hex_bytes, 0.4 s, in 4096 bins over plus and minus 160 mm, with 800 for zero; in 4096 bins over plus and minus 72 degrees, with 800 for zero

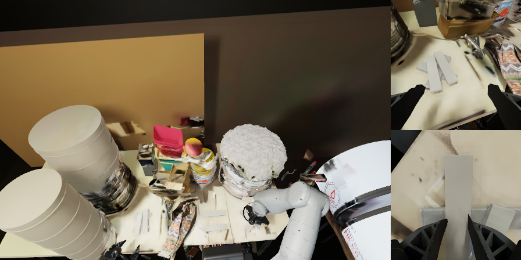R 312 1249 438, -1 100 0, -71 0 70, 29. L -365 1101 284, 23 59 78, 96 0 -28, 82. Camera 1275, -2 71 70, 100 3 0

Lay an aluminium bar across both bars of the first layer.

98B9BD62D80780074DFE4800800800800800800000
